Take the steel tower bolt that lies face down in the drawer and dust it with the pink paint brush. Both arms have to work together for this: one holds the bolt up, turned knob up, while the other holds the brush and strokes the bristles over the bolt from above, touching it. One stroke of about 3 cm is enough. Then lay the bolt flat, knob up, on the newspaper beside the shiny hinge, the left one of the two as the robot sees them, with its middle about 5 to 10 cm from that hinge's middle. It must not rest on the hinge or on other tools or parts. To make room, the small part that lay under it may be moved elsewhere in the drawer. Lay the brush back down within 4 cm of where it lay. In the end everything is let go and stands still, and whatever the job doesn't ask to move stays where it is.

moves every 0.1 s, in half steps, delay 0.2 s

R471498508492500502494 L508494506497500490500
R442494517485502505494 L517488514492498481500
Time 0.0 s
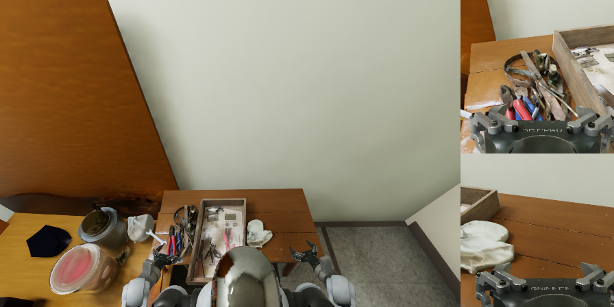C546 R588773343476555580596500528102e586734196 L417774341517558580597502478102e422725192

R424482526487500504500e642446529 L518484520492498479500e450500523
R447484518492498502500e645420520 L510488512496498487500e449476511
R442504502485494500494e671400550 L506494507492498488492
R433500512482498503494 L514492511491498482492
R420496513480496502500 L516484520494498479494e436474525
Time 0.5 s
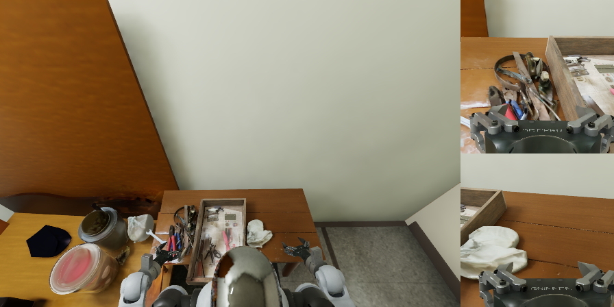C546 R578771347477562575597507524096e605728203 L422772343525560576597486479102e414725196

R449492511491496498500e594458591 L508492512495498489500e441456513
R450490513492496500494 L506498507493500490494
R437496512485500505494 L516488512492498481494
R426484524487498504500e562502655 L514486519492496479495e440460528
R453488518492496502500e550474614 L507494508495498489500e449454519
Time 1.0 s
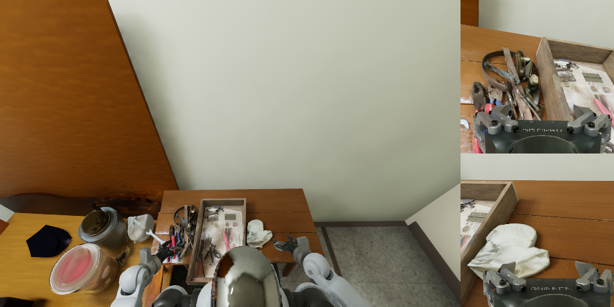C546 R563771350475572565597514521088e633718226 L426769346534559573593469482095e403720201

R457490517493496498494 L504496507492500488493
R442496515486502502494 L514490513490498480493
R427486521488500503500e473584621 L512486519492496479494e461480530
R449486519495498504500e488534581 L507494510495498489500e466464518
R453490516495498504494 L505496509495498489494
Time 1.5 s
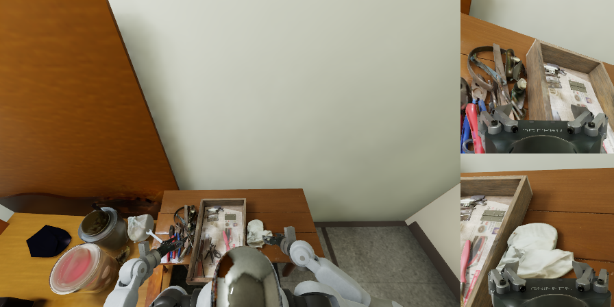C546 R551770353474579556597518519081e640722253 L430766349542558570588454486090e393715206

R443498511488502503494 L514490511492498481494
R423494514487502506500e447558609 L515488516491498478495e463470532
R422494512489500505494e452534612 L517488516491498478493e456454536
R426496511490500503494 L514492513490498480493
R424498506488500503500 L514490513490496480495
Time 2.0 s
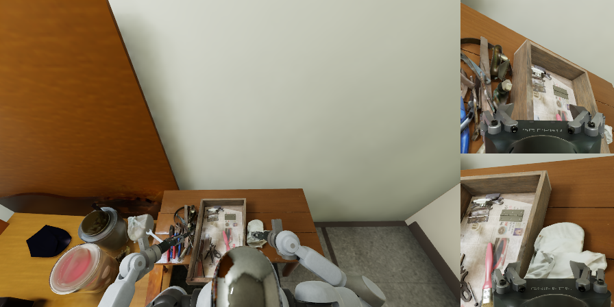C546 R533769355471583548596524516073e630737279 L435761353552554567577437491085e384708214

R424500504488500503493e470476609 L514488513489498478493e468464534
R428502504490500501495e478454611 L516486512489498478493e463450538
R430504502492500500500 L514490513490498480494
R429506498492500502494 L516490512492498479493
R427508492492500502494e457470579 L516488512491496478494e477464534
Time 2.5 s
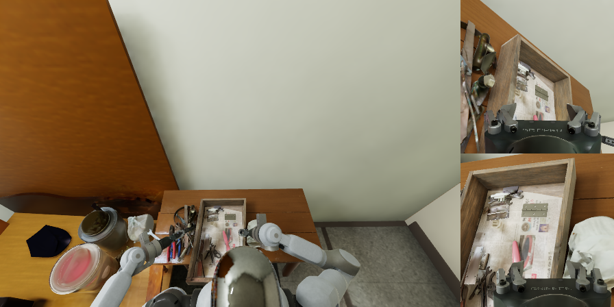C546 R515769356469587539595528512064e619737304 L440757356561548563563422499077e377700222

R429508492492500500500e452468579 L516486512491498478495e474454539
R458504498 L507496504493500490500
R457506496498500501494 L504496507494498487493
R443510490494500502494e453484547 L513488509492498479493
R427510484492500502500e442476559 L517488509489498478495e483472534
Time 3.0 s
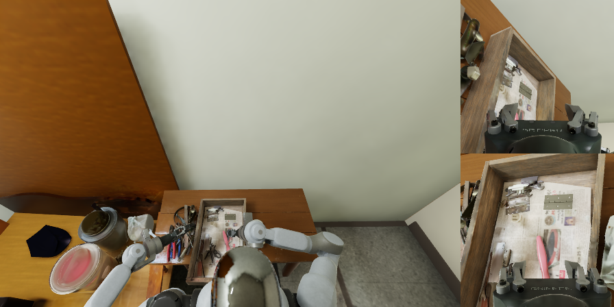C546 R499771354468589534595531509058e609732321 L444754359568541561548412506073e372694229

R458504498 L509494508495498489500e485468527
R455506495496498499494 L508496506495498489494
R441510492494500500495e449480540 L514488506492498481494
R428510488492502502500e439472547 L519486507491498478495
R459506495 L510494505494498487500
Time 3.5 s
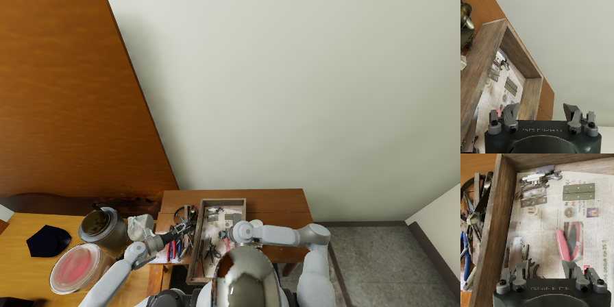C546 R485773351467590529594532507050e598729330 L448751360573534560533406512067e369690235

R462506497498500501494 L508496506495498489493
R455506495496500501494e461472530 L510492507494498485493e492490523
R454506493e460460535 L510492505494500485495e493490525
R467504501499500498500 L506494505497500488500
R472506496 L504496505497498490500
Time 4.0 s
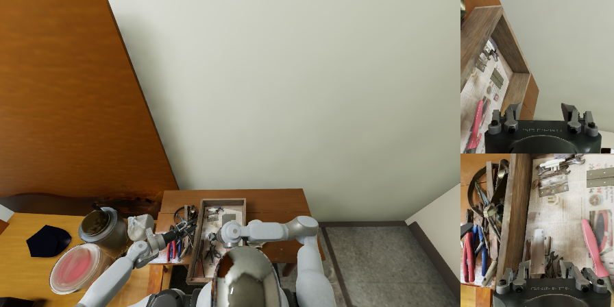C546 R472774348465590525594534505044e587724338 L452748362576526559519404518062e368689240

R476504497496500501500e480464523 L505498503496498493500
R487502500e493450525 L507494504495498491493
R499498511 L510494505495500489493
R501500504 L509494503495500489495
Re498464513 L507496504497498490500
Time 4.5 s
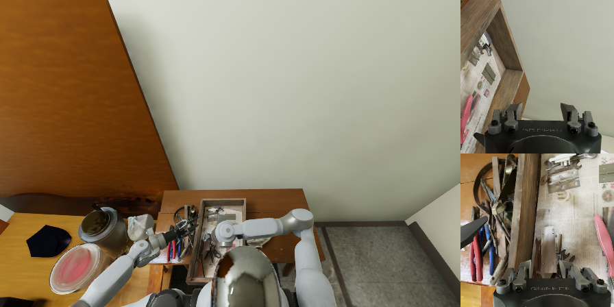C546 R466775347465591523594535505043e582717343 L454746363578521559510403522059e367688243

Re498456515 L507496504497498490500
R504500507 L507496504495500489500
L505496503496500493500
hold
Re498478507
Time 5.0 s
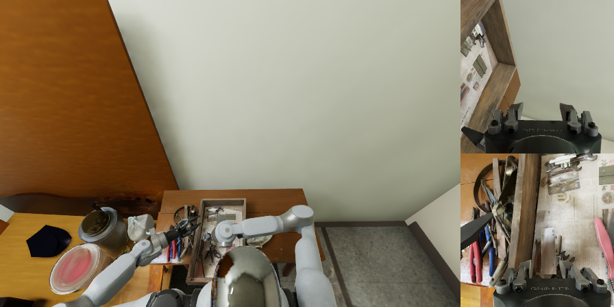C546 R466775348465591523594534505043e582712345 L456745364579516559500403525057e366688246

Re498478507
hold
hold
hold
hold
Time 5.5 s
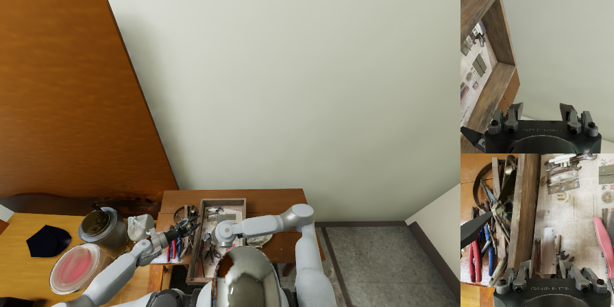C546 R466775347465591523594534505043e582710345 L456745364579516559500403526057e366688247

hold
hold
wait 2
R496528507
R489558514502498499500
R494558508
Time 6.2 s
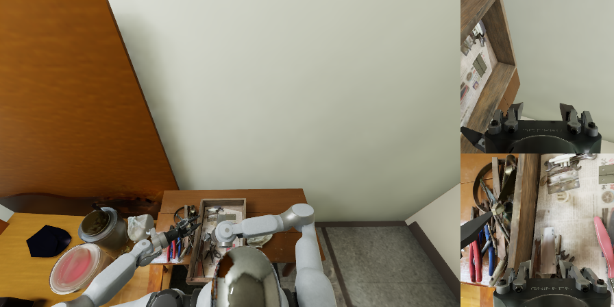C546 R466776348465591523594535505043e582710345 L456745364579516559500403526057e366688247

R491552505
R486548508
R489546505
R488536503
R488530503
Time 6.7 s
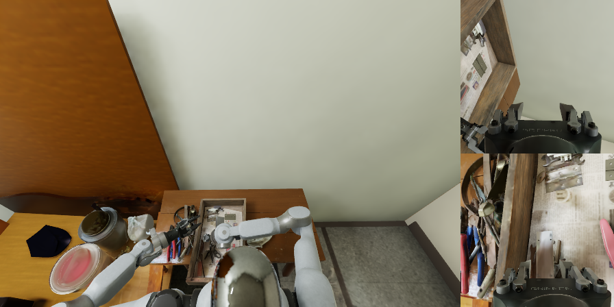C546 R464789351465591524594534506043e580714344 L456745364579516559500403526057e366688247

R490526501
R492520500
R493514498
R494512500
R493512498
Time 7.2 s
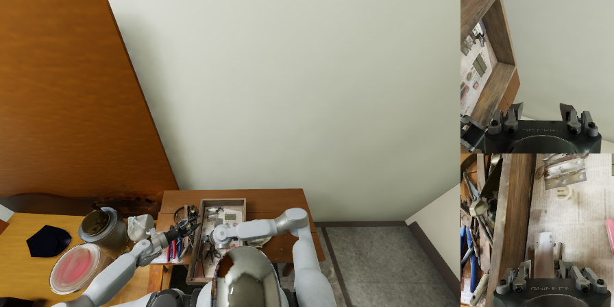C546 R462795353466591524594534505043e578717344 L456745364579516559500403526057e366688247

R493512498e494520493
R493510498e493522492
R493508498
R494506500
R496504499500498500460
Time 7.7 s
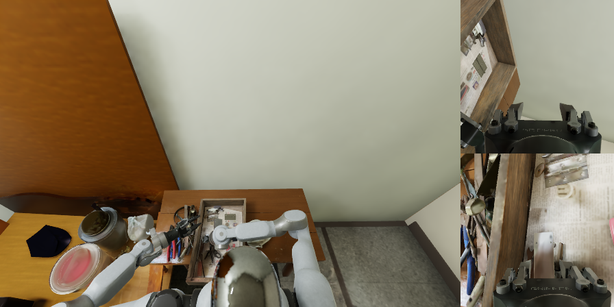C546 R461798353466591524594534506043e577720343 L456745364579516559500403526057e366688247

R495502497500498500460
R497500497500500500469
R497500497500500500470
R497500497500498500470
R497500497500498500470
hold
